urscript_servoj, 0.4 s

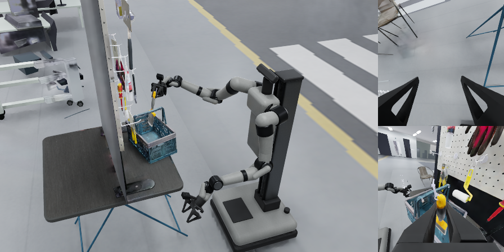R joints -16 39 29 -89 30 15 -83, 602 -355 296, 56 83 -8, 83 -54 14, 19. L joints 6 14 0 -97 -1 40 1, 591 280 -106, 74 14 -66, -1 -97 -22, 90. Torso joints 504. Base. Camera 941 1440 1311, -25 -79 -56, -95 30 0
servoj([-0.2844, 0.6793, 0.5001, -1.5609, 0.5183, 0.2654, -1.4513]) # right
rq_move(201) # right
servoj([0.0974, 0.2472, -0.0047, -1.6941, -0.0130, 0.6932, 0.0099]) # left
rq_move(1) # left
set_torso([0.504])
set_base([0.000, 0.000, 0.0000])

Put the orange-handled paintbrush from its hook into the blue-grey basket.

servoj([-0.2370, 0.6358, 0.4582, -1.4502, 0.4811, 0.0958, -1.4508]) # right
rq_move(255) # right
rq_move(2) # left
set_base([0.000, 0.000, 0.0004])
